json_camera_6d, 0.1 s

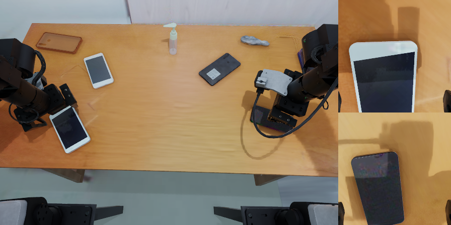R 311 -26 538, -1 25 97, 43 -87 23, 98. L -327 2 552, -1 29 96, 82 -54 17, 98. Camera 554, 0 -43 -90
{"right": {"position": [0.311, -0.026, 0.538], "rotation": [-0.901, -0.424, 0.097, 0.434, -0.870, 0.234], "gripper": 0.098}, "left": {"position": [-0.327, 0.002, 0.552], "rotation": [-0.567, -0.788, 0.238, 0.823, -0.540, 0.173], "gripper": 0.098}}

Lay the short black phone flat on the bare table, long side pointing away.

{"right": {"position": [0.309, -0.022, 0.549], "rotation": [-0.927, -0.361, 0.100, 0.374, -0.893, 0.250], "gripper": 0.098}, "left": {"position": [-0.326, -0.001, 0.553], "rotation": [-0.571, -0.789, 0.227, 0.821, -0.543, 0.177], "gripper": 0.098}}
